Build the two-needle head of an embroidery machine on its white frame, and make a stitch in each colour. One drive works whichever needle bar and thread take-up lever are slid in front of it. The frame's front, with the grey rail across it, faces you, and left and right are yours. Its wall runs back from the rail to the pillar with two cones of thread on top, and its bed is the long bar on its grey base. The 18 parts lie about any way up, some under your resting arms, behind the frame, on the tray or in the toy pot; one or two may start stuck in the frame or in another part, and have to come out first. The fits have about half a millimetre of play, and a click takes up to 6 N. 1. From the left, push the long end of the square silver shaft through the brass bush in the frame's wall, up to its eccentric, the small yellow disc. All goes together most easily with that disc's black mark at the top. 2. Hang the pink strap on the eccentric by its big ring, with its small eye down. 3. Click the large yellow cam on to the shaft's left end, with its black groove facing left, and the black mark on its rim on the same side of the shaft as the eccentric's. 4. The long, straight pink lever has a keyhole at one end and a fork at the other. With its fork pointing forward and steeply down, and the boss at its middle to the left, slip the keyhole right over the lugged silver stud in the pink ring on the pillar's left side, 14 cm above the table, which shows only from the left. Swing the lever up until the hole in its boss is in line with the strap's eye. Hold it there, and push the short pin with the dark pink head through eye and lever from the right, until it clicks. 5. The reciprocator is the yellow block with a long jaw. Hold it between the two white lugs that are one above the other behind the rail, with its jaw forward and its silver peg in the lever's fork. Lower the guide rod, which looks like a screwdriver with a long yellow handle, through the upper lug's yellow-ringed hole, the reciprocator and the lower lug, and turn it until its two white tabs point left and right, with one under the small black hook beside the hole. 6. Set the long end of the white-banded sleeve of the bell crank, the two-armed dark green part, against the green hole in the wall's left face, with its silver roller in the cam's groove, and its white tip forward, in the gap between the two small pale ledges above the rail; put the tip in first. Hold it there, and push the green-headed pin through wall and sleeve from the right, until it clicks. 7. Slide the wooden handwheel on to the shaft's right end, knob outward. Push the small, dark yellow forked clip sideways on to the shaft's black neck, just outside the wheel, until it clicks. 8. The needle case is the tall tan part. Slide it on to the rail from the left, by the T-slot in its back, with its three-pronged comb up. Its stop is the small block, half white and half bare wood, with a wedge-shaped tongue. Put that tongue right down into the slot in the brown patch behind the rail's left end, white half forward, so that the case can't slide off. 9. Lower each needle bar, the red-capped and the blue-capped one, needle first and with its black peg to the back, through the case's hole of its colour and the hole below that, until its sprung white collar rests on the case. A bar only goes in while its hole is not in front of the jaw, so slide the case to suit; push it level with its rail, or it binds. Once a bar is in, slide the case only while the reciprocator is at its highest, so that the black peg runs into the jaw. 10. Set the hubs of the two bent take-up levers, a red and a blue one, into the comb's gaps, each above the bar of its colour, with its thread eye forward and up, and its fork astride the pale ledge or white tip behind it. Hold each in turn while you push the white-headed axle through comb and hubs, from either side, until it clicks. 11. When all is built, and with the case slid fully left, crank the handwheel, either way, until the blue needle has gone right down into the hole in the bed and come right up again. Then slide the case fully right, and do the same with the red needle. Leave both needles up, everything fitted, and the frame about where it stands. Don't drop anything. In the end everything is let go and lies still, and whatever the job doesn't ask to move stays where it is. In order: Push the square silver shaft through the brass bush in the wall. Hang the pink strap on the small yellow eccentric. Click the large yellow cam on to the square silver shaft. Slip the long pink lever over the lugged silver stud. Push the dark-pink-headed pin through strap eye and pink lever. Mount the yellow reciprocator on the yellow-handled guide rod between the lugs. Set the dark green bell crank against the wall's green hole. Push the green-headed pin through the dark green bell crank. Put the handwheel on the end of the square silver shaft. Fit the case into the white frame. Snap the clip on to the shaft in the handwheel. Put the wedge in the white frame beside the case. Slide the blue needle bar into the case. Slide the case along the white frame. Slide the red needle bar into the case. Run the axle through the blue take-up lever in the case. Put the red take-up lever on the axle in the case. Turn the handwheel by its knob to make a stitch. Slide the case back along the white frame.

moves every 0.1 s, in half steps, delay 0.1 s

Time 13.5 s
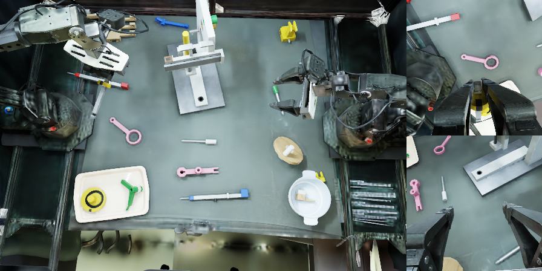C574 R544691332414549515523511597064 L436682342501600499595498468010

L500470513499458494492
L502470512499458494492
L502470512499460494492
L502472512499460494492
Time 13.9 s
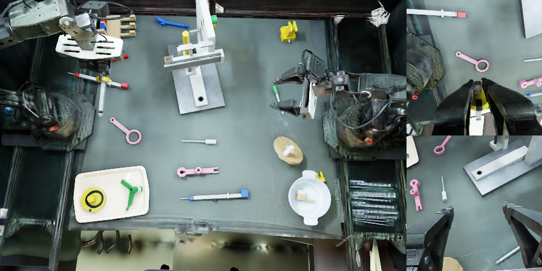C574 R544691332414549515523511597064 L435678344504600499600496495010

L502472512499458494492
L505474513499458494492
L505474513499458494492
L505474513499460494492
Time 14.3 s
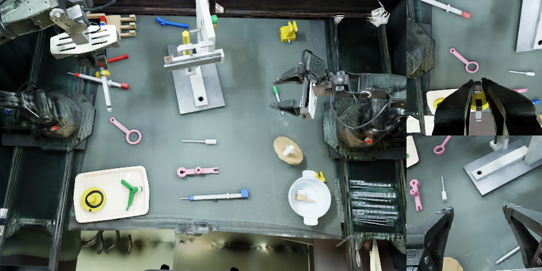C574 R544691332414549515523511597064 L434675346508600499597493522010

L506474515497460495492
L506476515497460495492
L507476517497458495492
L508478516497458495492
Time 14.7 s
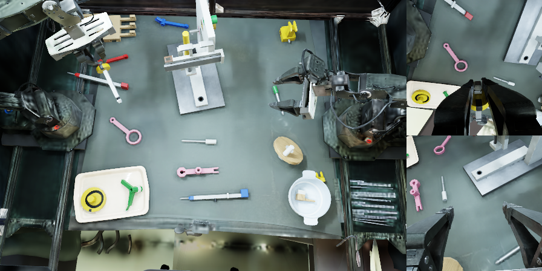C574 R544691332414549515523511597064 L434672348511599499587491548010

L511478517496458493492
L511480517496460493492
L514480518496460493492
L516480521497460495492
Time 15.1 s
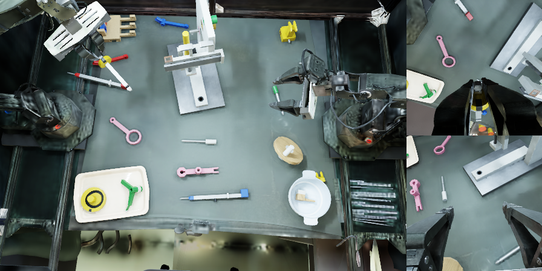C574 R544691332414549515523511597064 L435669350514599500571490570010

L518480522496460493492
L519484524496458493492
L522486525494458494492
L525488525494460494492
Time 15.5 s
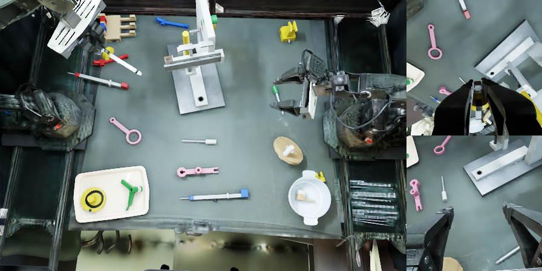C574 R544691332414549515523511597064 L436668353518598501552490585010

L530490527494460494492
L534492530494460494492
L537494532494460494492
L544500536494460494492
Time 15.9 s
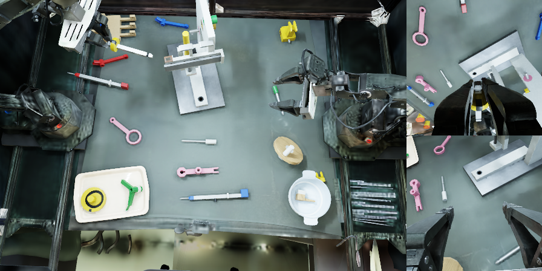C574 R544691332414549515523511597064 L440667357521598502527492596010

L550502539494460494492
L560510541494462492492
L568516543494464492492
L557514535494474494492
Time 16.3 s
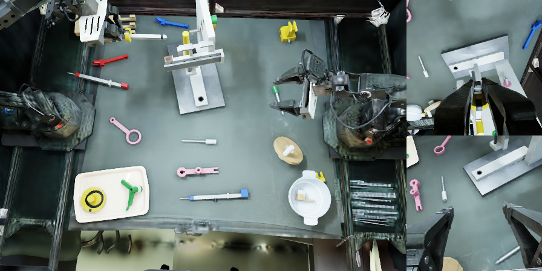C574 R544691332414549515523511597064 L448669363523597503501496600010

L559518530497482495492
L560522527498486496492
L561522525498488496492
L552516518500492496492
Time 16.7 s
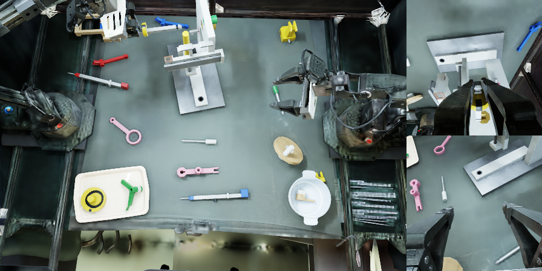C574 R544691332414549515523511597064 L458675370524597503485500599010

L544512511
L540510504501500497492
L535506502
L530504500
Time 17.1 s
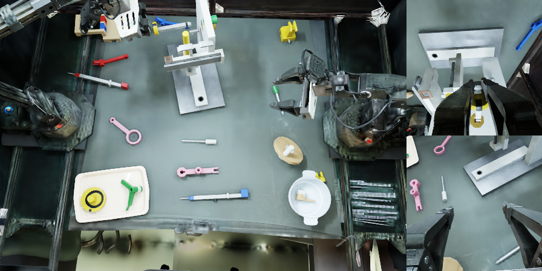C574 R544691332414549515523511597064 L464679372525597504482501598010

L527502499
L525502500501500497492
L526500498
L526498498
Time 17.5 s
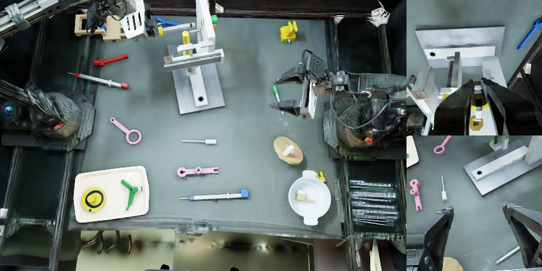C574 R544691332414549515523511597064 L466680373525597504481501598010

L523496497
L518492495
L513490495
L513490495
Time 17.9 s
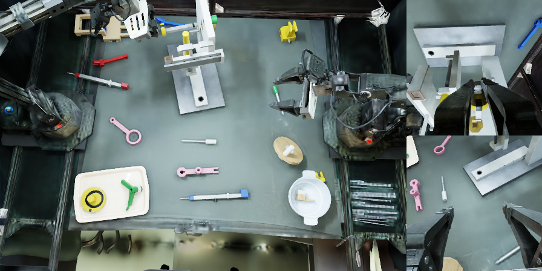C574 R544691332414549515523511597064 L467681373525597504480501598010

L513490495
L513490495
L509492495
L505494497
hold
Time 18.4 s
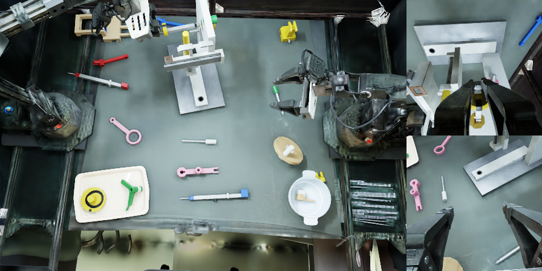C574 R544691332414549515523511597064 L469680372526596504482501598010

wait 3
L504502498
L507504496497500504492
L507502496
L504500498
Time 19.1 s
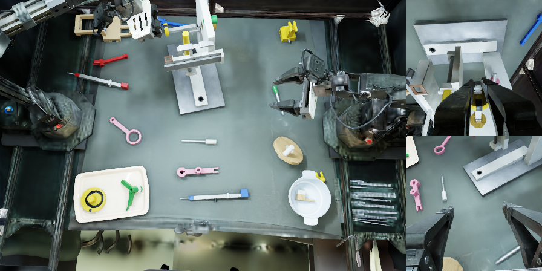C574 R544691332414549515523511597064 L470681372525597503482501598010

hold
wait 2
L502500499
L504500500
L504502500
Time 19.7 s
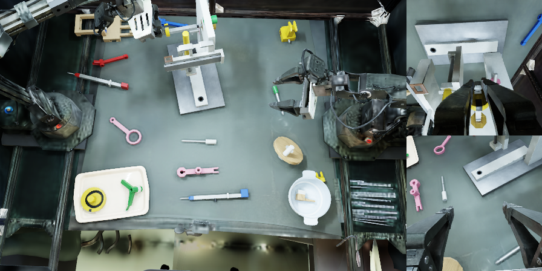C574 R544691332414549515523511597064 L470681372525597503482502598010

L507500501
L507502501
L509500500
L510500502
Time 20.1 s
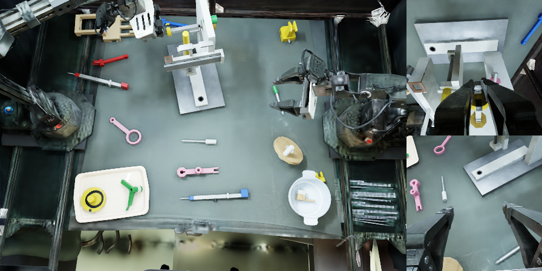C574 R544691332414549515523511597064 L471681372525597503482502598010

L512500501
L507502501
L504502500
hold
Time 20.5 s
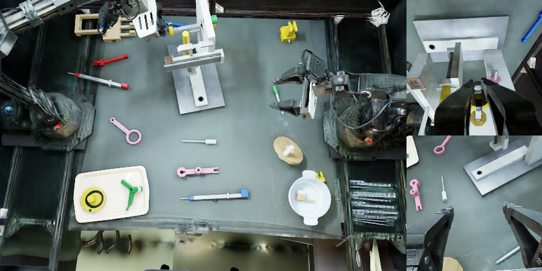C574 R544691332414549515523511597064 L473680373525597503482502598010

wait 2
L514502501
L528502506
L537500505
L540500506
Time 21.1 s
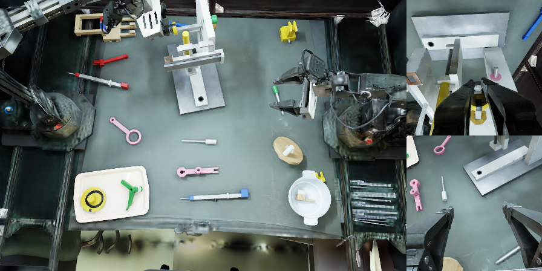C574 R544691332414549515523511597064 L477681373525597503482502598010

L542500507
L544500506
L544500506501500502492
L541500505
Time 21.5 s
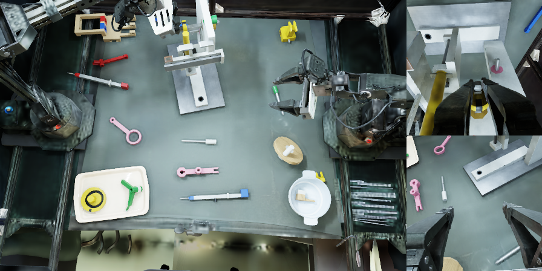C574 R544691332414549515523511597064 L483681375524597503482502598010

L531500504
L526498502
L524500503
L524500503
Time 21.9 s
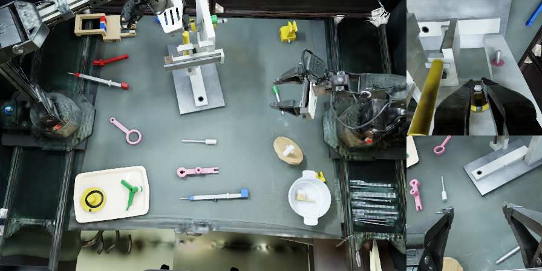C574 R544691332414549515523511597064 L488680376523597503481501598010

L519500501
L516500501
L519500501
L519498501
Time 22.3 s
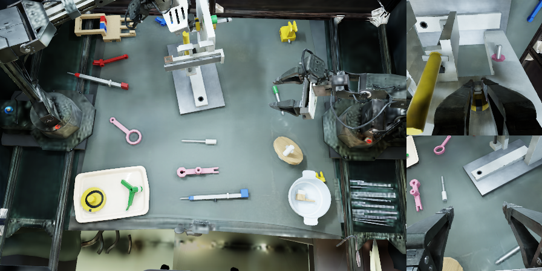C574 R544691332414549515523511597064 L491680376523597503482501598010

L517500502
L510500502
L506500499
L506500499
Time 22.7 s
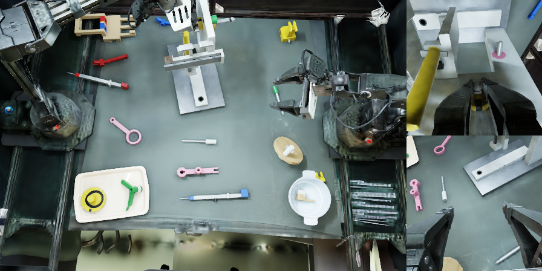C574 R544691332414549515523511597064 L492680376523597503482501598010

L506500499
L506500499
L506500499
L506500499
L506500499
L505500502
L506500499
L506500499
L506500499
L506500499
L506500499
L506500499
L504500500
L502500499500500500492
L501500502500500500514
L502500499500500500514
L502500499500500500511
L498496501
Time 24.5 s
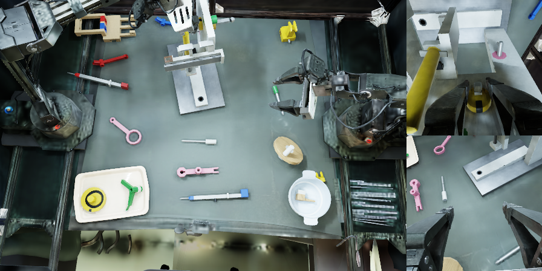C574 R544691332414549515523511597064 L493681376522597503481502598023

L498496501
L498494501
L498496501
L494484501
L491472500
L489454501
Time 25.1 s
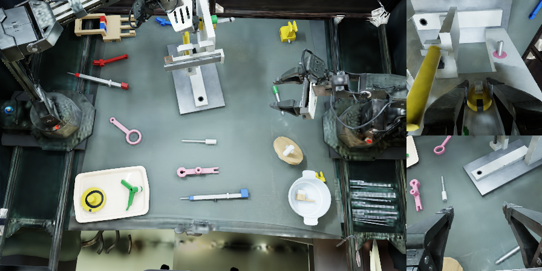C574 R544691332414549515523511597064 L492680376522598502482502598023

L486438499
L488452499
L492472502
L495488503
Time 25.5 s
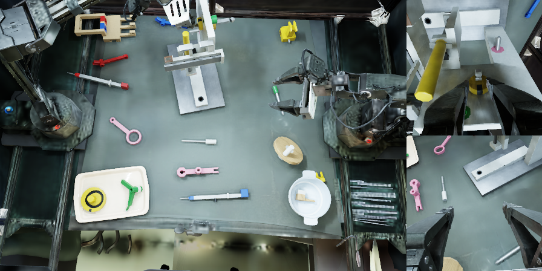C574 R544691332414549515523511597064 L491673375522598502482502598023

L495492503
L497492504
L497492504
L497494504
L497496504
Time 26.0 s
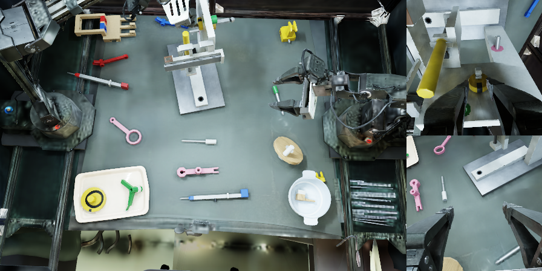C574 R544691332414549515523511597064 L491672375522597503482501598023

hold
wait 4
L494492501
L489484501500502500500
L483472502
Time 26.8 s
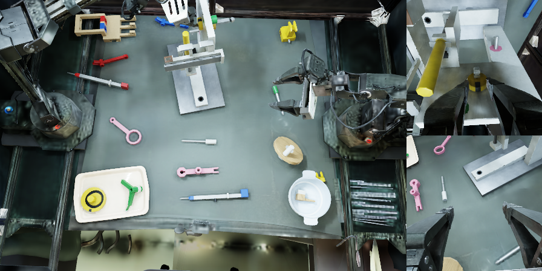C574 R544691332414549515523511597064 L490671376522597503481501598023

L480466501502506499500
L473456496502510499500
L468450492503514501500
L458442481504526503506
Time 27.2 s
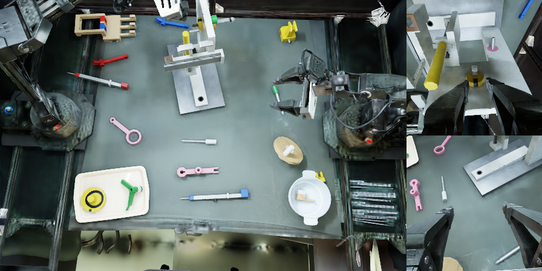C574 R544691332414549515523511597064 L486665376522597503485501599023

L450438470505534504506
L455450463505540504506
L460460458504542507500
L469476455504544507505
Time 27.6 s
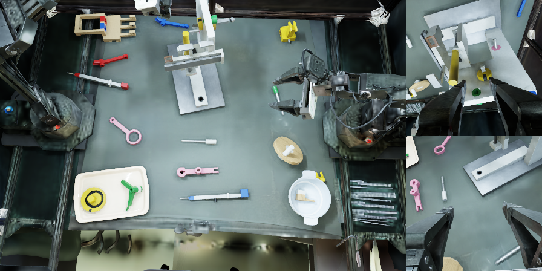C574 R544691332414549515523511597064 L477655371520598501507498600030

L476484454504546507500
L483490450502548508500
L483498450500546509500
L486500453500546509505
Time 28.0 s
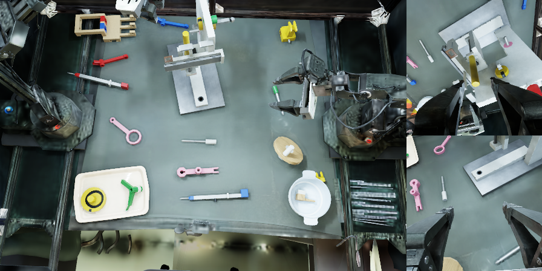C574 R544691332414549515523511597064 L472652365517599498530497595034

L486502453502546508505
L486510453500546509506
L486514453500546509500
L488518456499546512500
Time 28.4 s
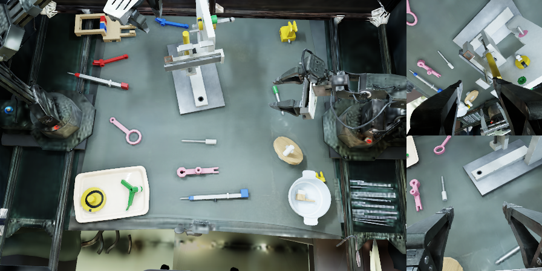C574 R544691332414549515523511597064 L469651357513599495557497582041

L490520455499548512500
L491520457498548510505
L490522455498548510505
L489522458498546510506
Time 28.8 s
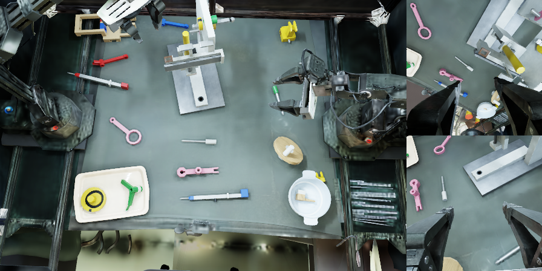C574 R544691332414549515523511597064 L467652351507599493577499564045

L489524458498546510500
L490524460498546510505
L492526459497546511500
L490526460497546511500
